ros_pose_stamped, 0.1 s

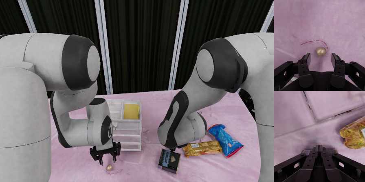R 455 -144 49, -4 2 -100, -38 -92 0, 1. L 399 165 65, -20 -4 -98, -19 98 0, 46. Camera -80 48 940, 73 -3 -68, -5 -100 -1
right_pose: {position: {x: 0.4550, y: -0.1438, z: 0.0493}, orientation: {x: -0.981, y: 0.195, z: 0.020, w: 0.005}}
right_gripper: {position: 0.0013}
left_pose: {position: {x: 0.3993, y: 0.1649, z: 0.0653}, orientation: {x: 0.096, y: -0.990, z: 0.010, w: 0.104}}
left_gripper: {position: 0.0460}

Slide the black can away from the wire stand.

right_pose: {position: {x: 0.4448, y: -0.1402, z: 0.0505}, orientation: {x: -0.981, y: 0.195, z: 0.019, w: 0.004}}
right_gripper: {position: 0.0001}
left_pose: {position: {x: 0.3995, y: 0.1647, z: 0.0655}, orientation: {x: 0.096, y: -0.990, z: 0.010, w: 0.104}}
